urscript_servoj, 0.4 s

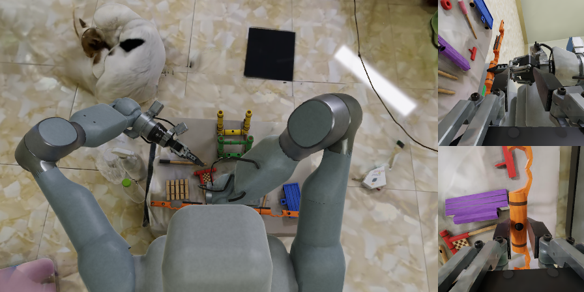R joints 64 88 -107 132 -54 31 -21, 222 -35 80, 5 0 -100, -100 9 -5, 20. L joints -37 -55 117 -77 -107 34 85, 348 48 189, -54 -81 -20, -24 -8 97, 29. Camera -4 -2 1285, 35 -1 -94, -1 -100 0
servoj([1.1114, 1.5396, -1.8615, 2.3077, -0.9442, 0.5420, -0.3705]) # right
rq_move(205) # right
servoj([-0.6445, -0.9648, 2.0418, -1.3362, -1.8682, 0.5850, 1.4811]) # left
rq_move(181) # left

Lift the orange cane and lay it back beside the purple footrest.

servoj([0.8371, 1.5151, -1.9137, 2.2197, -1.0030, 0.5384, -0.5068]) # right
rq_move(234) # right
servoj([-0.6632, -0.9917, 2.0922, -1.3356, -1.9003, 0.5564, 1.4916]) # left
rq_move(179) # left
